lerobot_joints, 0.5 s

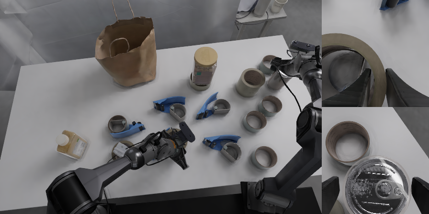R joints -8 116 -89 -10 39 14, 460 -526 114, 43 -28 -86, -54 -84 0, 87. L joints -56 98 -59 -12 32 19, 193 -39 66, 11 -38 -92, -92 -40 5, 15. Camera 15 14 871, 42 1 -91, -11 -99 -6
{"right_j1.pos": -8.2, "right_j2.pos": 116.4, "right_j3.pos": -88.6, "right_j4.pos": -9.7, "right_j5.pos": 39.2, "right_j6.pos": 14.3, "right_grip.pos": 83, "left_j1.pos": -56.3, "left_j2.pos": 98.4, "left_j3.pos": -59.2, "left_j4.pos": -12.3, "left_j5.pos": 31.5, "left_j6.pos": 18.5, "left_grip.pos": 14}

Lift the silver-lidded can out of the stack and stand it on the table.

{"right_j1.pos": -7.1, "right_j2.pos": 110.4, "right_j3.pos": -90.6, "right_j4.pos": -8.3, "right_j5.pos": 48.3, "right_j6.pos": 12.4, "right_grip.pos": 85, "left_j1.pos": -58.2, "left_j2.pos": 100.7, "left_j3.pos": -55.9, "left_j4.pos": -8.1, "left_j5.pos": 24.6, "left_j6.pos": 14.5, "left_grip.pos": 0}
